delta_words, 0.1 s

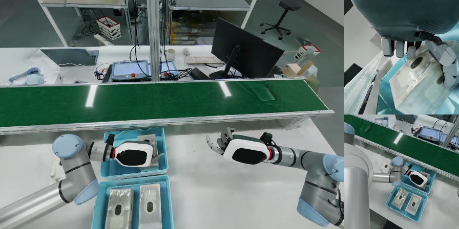R 244 601 281, -51 58 64, -77 -64 -4, 93, tips 38 55 200, 45 165 207, 32 113 125, 3 132 143, -23 143 118. L -79 759 261, 26 92 31, 94 -31 14, 94, tips -28 59 201, -36 168 209, -19 114 125, -3 124 104, 16 127 84. Camera 825, 5 83 55, 100 -6 0

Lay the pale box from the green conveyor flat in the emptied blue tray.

R right 0 open 3i500500500 L right 1 up 5 tipaway 0 open 2t500501500l500500500
